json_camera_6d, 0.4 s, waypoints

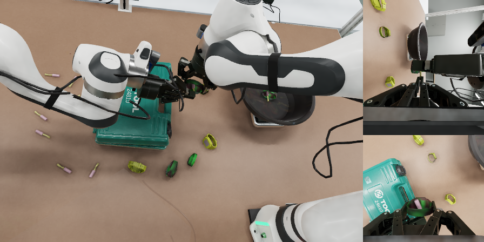R 41 -112 790, -20 42 88, 92 38 3, 61. L 30 -83 770, 92 14 37, 40 -40 -83, 6. Camera 851, 20 -42 -89
{"right": {"position": [0.041, -0.112, 0.790], "rotation": [0.325, -0.823, 0.466, 0.924, 0.382, 0.030], "gripper": 0.061}, "left": {"position": [0.030, -0.083, 0.770], "rotation": [-0.030, -0.907, 0.420, 0.397, -0.396, -0.828], "gripper": 0.006}}

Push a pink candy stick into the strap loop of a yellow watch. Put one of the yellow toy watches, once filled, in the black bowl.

{"right": {"position": [0.041, -0.112, 0.790], "rotation": [0.324, -0.822, 0.468, 0.924, 0.381, 0.031], "gripper": 0.022}, "left": {"position": [0.028, -0.081, 0.771], "rotation": [-0.030, -0.907, 0.420, 0.396, -0.397, -0.828], "gripper": 0.023}}
